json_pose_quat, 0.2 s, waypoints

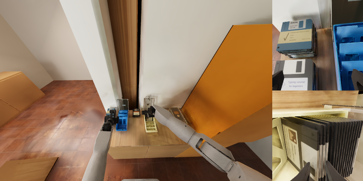R 666 -110 102, 36 2 -93, 93 3 36, 20. L 602 300 145, 79 8 -61, 0 -99 -14, 89. Base. Camera 155 59 883, 77 -1 -64, -1 -100 0
{"right": {"position": [0.666, -0.110, 0.102], "rotation": [0.124, 0.682, 0.709, 0.134], "gripper": 0.020}, "left": {"position": [0.602, 0.300, 0.145], "rotation": [0.061, -0.896, 0.032, -0.440], "gripper": 0.089}, "base": [0.000, 0.000, 0.000]}

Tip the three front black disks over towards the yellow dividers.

{"right": {"position": [0.670, -0.110, 0.111], "rotation": [0.120, 0.681, 0.711, 0.128], "gripper": 0.019}, "left": {"rotation": [0.061, -0.896, 0.032, -0.439]}}
